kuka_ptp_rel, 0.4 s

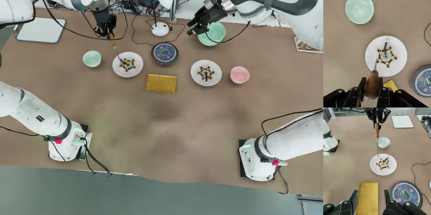R joints 34 -5 -1 -118 50 128 -84, 452 -86 419, -2 71 -71, 100 2 -1, 49. L joints -29 -8 4 -124 -2 117 -82, 461 312 322, 0 -5 -100, 85 -52 3, 24. Camera -230 -12 1044, 40 3 -92, 9 -100 1

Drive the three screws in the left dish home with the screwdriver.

R: GRIP(48.5)
L: PTP_REL {A1 2.18, A2 0.25, A3 -1.89, A4 0.28, A5 -0.39, A6 -0.32, A7 -27.72}
L: GRIP(0.0)
